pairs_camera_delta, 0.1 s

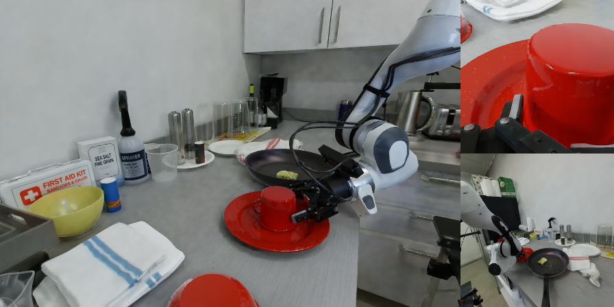R 136 140 586, -94 35 -5, -17 -32 93, 85. Camera 363, -1 -95 -32

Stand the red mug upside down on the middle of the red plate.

position x=+44 y=-39 z=-6 rotation rx=-0.5 ry=-0.1 rz=+0.4 grip=+1
